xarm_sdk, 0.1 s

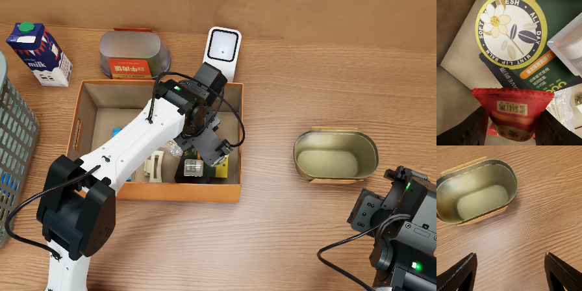R 234 -335 216, 54 -18 -82, -33 -94 -1, 60. L 406 27 98, 19 -5 -98, -68 71 -16, 37. Camera 64 -44 923, 36 2 -93, 6 -100 0
right.set_servo_cartesian([234.1, -335.0, 216.1, -179.4, -34.6, -19.7])
right.set_gripper_position(539)
left.set_servo_cartesian([405.7, 26.6, 98.2, -170.5, 5.8, -135.2])
left.set_gripper_position(334)

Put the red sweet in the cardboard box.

right.set_servo_cartesian([233.9, -334.9, 216.0, -179.4, -34.6, -19.7])
right.set_gripper_position(541)
left.set_servo_cartesian([400.7, 27.0, 80.9, -171.4, 4.9, -135.9])
left.set_gripper_position(287)
